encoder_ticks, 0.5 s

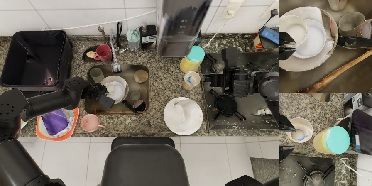R joints -35 -65 28 -105 -117 64 -44, 486 -304 315, 49 19 -85, 16 -98 -13, 29. L joints 96 131 52 -94 1 10 -29, 477 230 101, 27 -20 -94, -77 55 -33, 5. Camera 150 -1 1048, 33 3 -94, 1 -100 -2
1653,1307,2369,850,713,2775,1550,29,3140,3539,2642,983,2059,2164,1721,5

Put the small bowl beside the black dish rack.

1653,1307,2369,850,713,2775,1550,30,3137,3538,2647,982,2061,2165,1723,0
